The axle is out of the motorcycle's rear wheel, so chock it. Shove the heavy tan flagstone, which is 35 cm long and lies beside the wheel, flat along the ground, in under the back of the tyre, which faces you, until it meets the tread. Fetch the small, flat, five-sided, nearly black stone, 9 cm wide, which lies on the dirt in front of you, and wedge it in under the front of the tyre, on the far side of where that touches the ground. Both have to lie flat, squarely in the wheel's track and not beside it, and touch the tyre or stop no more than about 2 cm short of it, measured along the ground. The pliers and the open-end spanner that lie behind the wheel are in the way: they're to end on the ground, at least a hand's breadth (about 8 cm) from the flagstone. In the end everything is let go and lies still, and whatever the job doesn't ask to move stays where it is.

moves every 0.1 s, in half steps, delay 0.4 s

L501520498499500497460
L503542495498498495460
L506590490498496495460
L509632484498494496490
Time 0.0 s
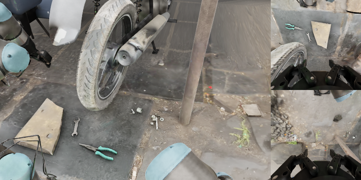C539 R631629404513587547403501525087 L397636460506590544402497520088

L509668480498494496460
L511690476498494499466
L510704474498492499481
L509710473498492499482
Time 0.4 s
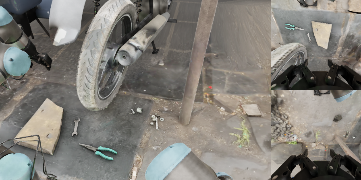C539 R631629404513587547403501525087 L397642459507590543402499519065

L506712469498492499486
L503712467500494500495
L500712463500494500500
L499710461500492500500
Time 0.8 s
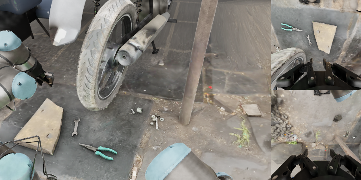C539 R631629404513587547403501525087 L399666457507590543401500516035

L525700473495484502500
L551688483490476501500
L587660513481468501500
L616634538477462501500
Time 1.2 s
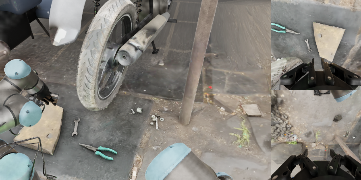C539 R631629404513587547403501525087 L399691453506590543401500513030

L608618550478466502500
L590608556484474500500
L562588544488482500500
L537568532494490499500
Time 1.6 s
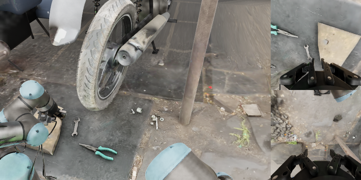C539 R631629404513587547403501525087 L406713452501593538400500503030

L520544521496494500500
L509524512
L505512507
L502504504
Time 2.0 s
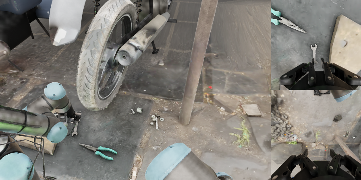C539 R631629404513587547403501525087 L416724458497595532400500493030

hold
hold
hold
hold
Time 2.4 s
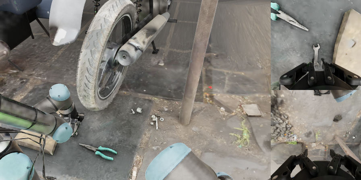C539 R631629404513587547403501525087 L417728459497595530400499491030

L506510506505502498495
L509520508510504499495
L508528507509504500495
L505530503506504501490
L502526501
L500520500
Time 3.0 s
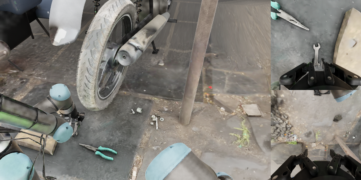C539 R631629404513587547403501525087 L418728460497595531400500491030

L498514499
L498510499502500501504
L497506498502500501505
L497504498500500500505
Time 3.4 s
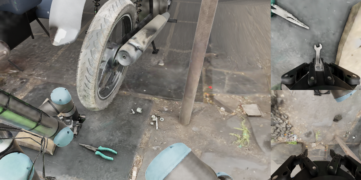C539 R631629404513587547403501525087 L419731461498594534400500492024

L498502496500500500505
hold
hold
hold
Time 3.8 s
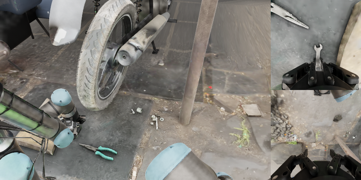C539 R631629404513587547403501525087 L419732461498594534400500492022

hold
hold
hold
hold
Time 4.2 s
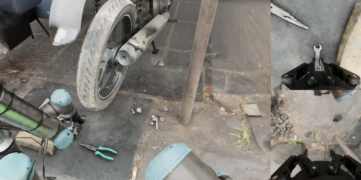C539 R631629404513587547403501525087 L418733460497594534400500492025

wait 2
L501500503500500500477
L501500503500500500477
L501500503500500500477
hold
L500502500500500500485
L500500500500500500489
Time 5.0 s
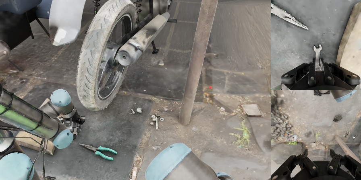C539 R631629404513587547403501525087 L418733460498594534400500492025

L500500500500500500489
L498500499500500500489
hold
hold
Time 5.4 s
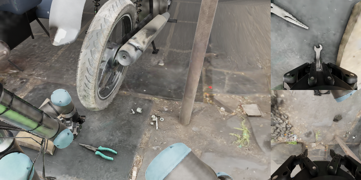C539 R631629404513587547403501525087 L419732461498594534400500492014

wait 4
L500486500
L500472500
L515442486500502500490
L532416472500506500490
L567426435500512500490
L597442401500516500490
L620466373502520501490
L633482355502522501490
L641492345502524501490
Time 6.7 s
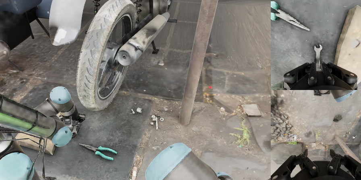C539 R631629404513587547403501525087 L421726458498594534400500494014

L644496343500526500490
L645498341500526500490
L646500339500526500490
L647500338500526500490
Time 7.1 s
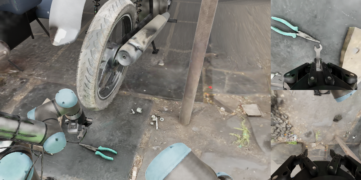C539 R631629404513587547403501525087 L433721445500594534400500501014

L650498337500526500490
L650498337500526500490
L650498337502526501490
L638516351502522501490
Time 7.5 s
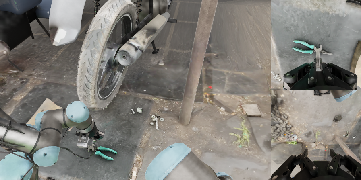C539 R631629404513587547403501525087 L453721424504594534401500513014

L625534364502520501490
L591552400500514500490
L562566432500510500490
L536558461
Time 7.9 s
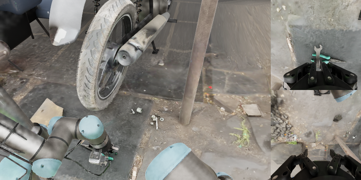C539 R631629404513587547403501525087 L471721405508594533403500524014

L519548479
L508532491
L503520495
L502510497
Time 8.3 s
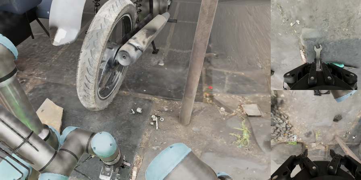C539 R631629404513587547403501525087 L482727394510594533404500529014

L501506498
hold
hold
hold
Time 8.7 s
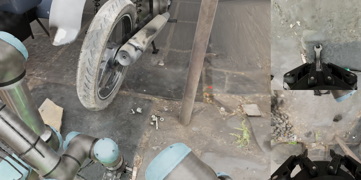C539 R631629404513587547403501525087 L483731392510594533405500530014

hold
L501500498500500500531
L501500498500500500531
L501480498500500500531
L500460500500500500531
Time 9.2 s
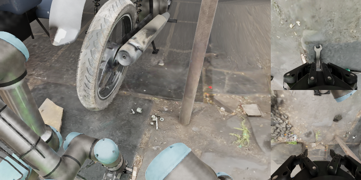C539 R631629404513587547403501525087 L483731392510594533405500530014

L486444520499526502526
L476436539495550504511
L460452562494578506500
L447470581492600509500
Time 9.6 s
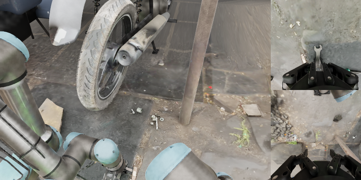C539 R631629404513587547403501525087 L482731392510594533405499530034

L441486591492612509500
L437498595492620509500
L435502599492624509500
L431506601492628509500
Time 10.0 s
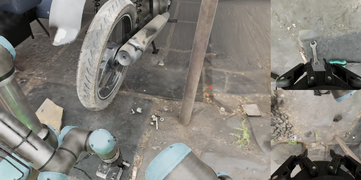C539 R631629404513587547403501525087 L480725396513595529411498546045

L431506601492626509500
L431508601492626509500
L441506588493610508500
L452504576493592505500
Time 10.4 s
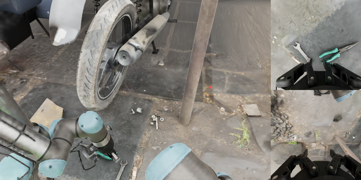C539 R631629404513587547403501525087 L472724408520597517444497583045

L467502555495568502500
L478500536497542501500
L489500519498524499500
L495498509500512500500
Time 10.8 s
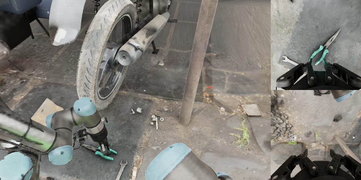C539 R631629404513587547403501525087 L466725417521598506480498598045

L500498504
hold
hold
hold
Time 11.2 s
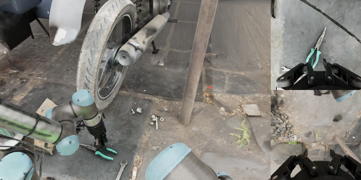C539 R631629404513587547403501525087 L463725422521598500502500600045

hold
hold
L486492501500508500500
L470482499500516500500
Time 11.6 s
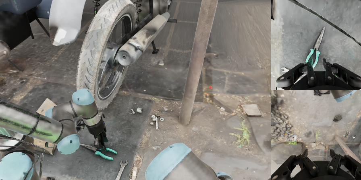C539 R631629404513587547403501525087 L463725422521598499505500600045

L439490502500538500500
L411498502500556500500
L409508501500558500500
L418512499498552499500
L441510499498538499500
L463506497498524499500
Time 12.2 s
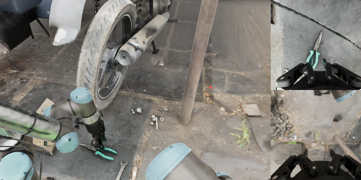C539 R631629404513587547403501525087 L460724422520598498512500599045

L479504497500512500500
L488502498
L494502499
L497502498
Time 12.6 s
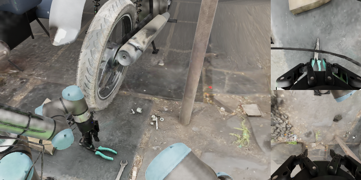C539 R631629404513587547403501525087 L449725423519598493534500594045

hold
hold
hold
hold
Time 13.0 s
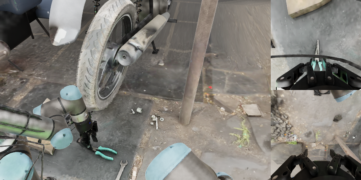C539 R631629404513587547403501525087 L448725422519598492536500593045

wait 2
L504510500
L504522500500502500500
L504534500
L503544499
L501540498
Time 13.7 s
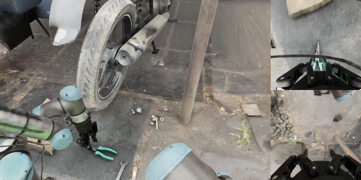C539 R631629404513587547403501525087 L448725422519598493536500593045

L501532498
L498522499
L498514499
L498508499
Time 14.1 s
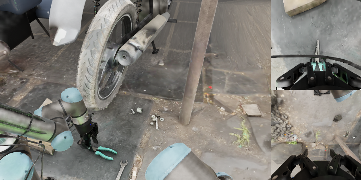C539 R631629404513587547403501525087 L449729422519598493537500593045

L500504500
hold
hold
hold
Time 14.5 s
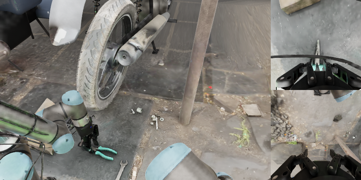C539 R631629404513587547403501525087 L449732422519598493537500593045

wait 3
L500498500500500500460
L500498500500500500460
L500498500500500500460
hold
L500484500500500500464
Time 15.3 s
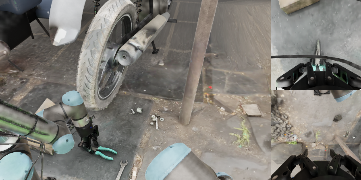C539 R631629404513587547403501525087 L449732422519598492537500593045

L500472500500500500480
L511442504500488500481
L523418508500476500481
L546428517500452500481
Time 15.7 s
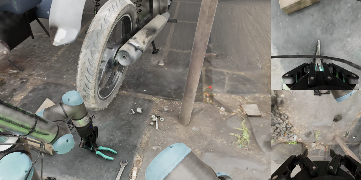C539 R631629404513587547403501525087 L449732422519598492537500593020

L564446525500432500490
L580468529500416500490
L589484534501406498490
L595492535501402498490
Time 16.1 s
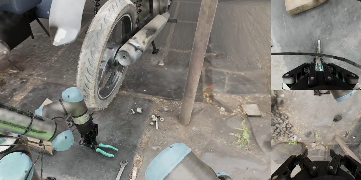C539 R631629404513587547403501525087 L450726423519598493533500594020

L597498536501400498490
L597500536501400498490
L598500535500400500490
L598502535500398500490
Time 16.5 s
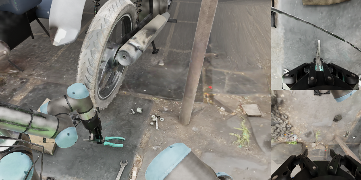C539 R631629404513587547403501525087 L460721427520598501496500600020

L598502535500398500490
L598502535500398500490
L595502535500398500490
L590520533500404500490
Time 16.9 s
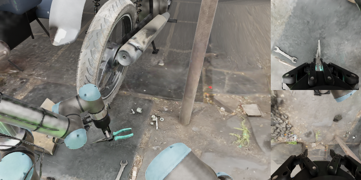C539 R631629404513587547403501525087 L471721431518598509456500590020

L586538531500410500490
L563558522500434500490
L542570515500454500490
L525562509501474498490
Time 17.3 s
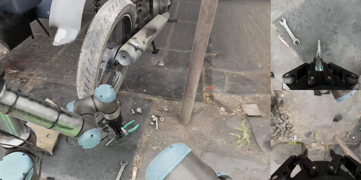C539 R631629404513587547403501525087 L481721435514598515426500567020

L513550505501486498490
L506534501500494500490
L502522501
L498514499
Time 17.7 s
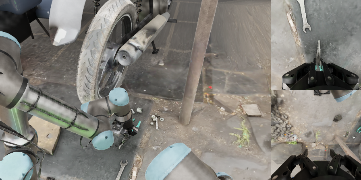C539 R631629404513587547403501525087 L490726438508598518409500542020

L498508499
L498506499
L500504500
hold
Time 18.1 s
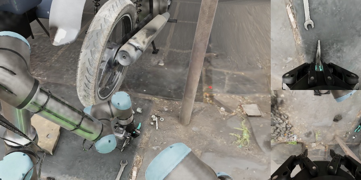C539 R631629404513587547403501525087 L491731438508598519408500538020

hold
hold
hold
hold
hold
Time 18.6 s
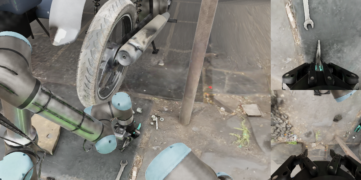C539 R631629404513587547403501525087 L491731438508598519408500538020

L500500500501500498526
L500500500501500498526
L505480496503502499526
L510460494503502499526
L555448472513512494540
L598442452522520490540
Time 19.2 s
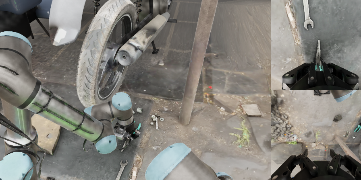C539 R631629404513587547403501525087 L491731438508598519408500538020

L641456430532530484540
L669470417539536481540
L687484406542538475536
L692496400543540474520
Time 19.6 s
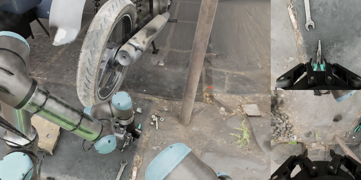C539 R631629404513587547403501525087 L494728436510597521409500541045

L697500396539540472507
L698502394540540470500
L698502394538540469500
L698502394538540466500
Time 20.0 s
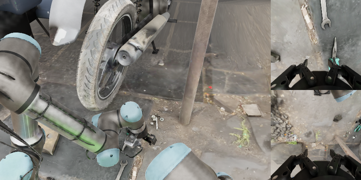C539 R631629404513587547403501525087 L512724428520592533415500552083

L686502399535538467500
L672502404529536468500
L633502424524528474500
L599502443517520482500
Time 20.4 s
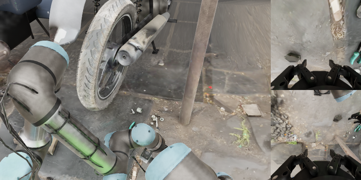C539 R631629404513587547403501525087 L539724414540581543426500567088

L562502464511512488500
L537502480506508494500
L519502490
L509500496
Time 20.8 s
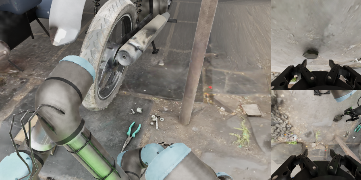C539 R631629404513587547403501525087 L556725405554571546435500576088

L505500498
hold
hold
hold
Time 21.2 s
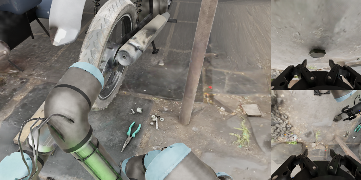C539 R631629404513587547403501525087 L562725401559567546439500579088

hold
hold
hold
hold
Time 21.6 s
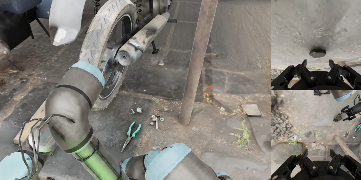C539 R631629404513587547403501525087 L562725401559567545439500579088

L502514501496504507500
L503526502489510515500
L509540505488510516500
L512550507488510516500
L514550508491506511500
L513548510494504506500
L511538509
